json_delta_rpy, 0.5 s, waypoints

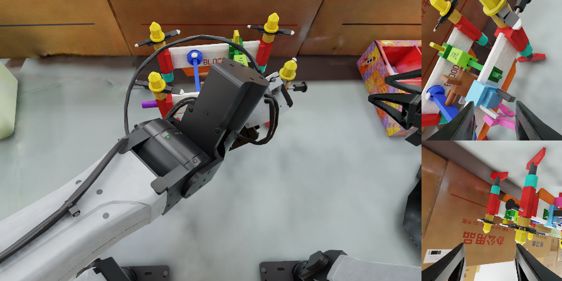R 327 -331 238, 70 48 -53, -65 73 -21, 49. L 321 -57 208, 73 -36 -58, -68 -51 -53, 40. Camera 80 6 553, 43 -1 -90, -3 -100 0

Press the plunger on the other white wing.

{"right": {"position": {"x": -1.9, "y": 1.7, "z": 0.6}, "rotation": {"roll": 0.4, "pitch": 0.0, "yaw": 0.0}, "grip": 0.51}, "left": {"position": {"x": 39.6, "y": 58.5, "z": 6.1}, "rotation": {"roll": 14.7, "pitch": 29.9, "yaw": -11.6}}}
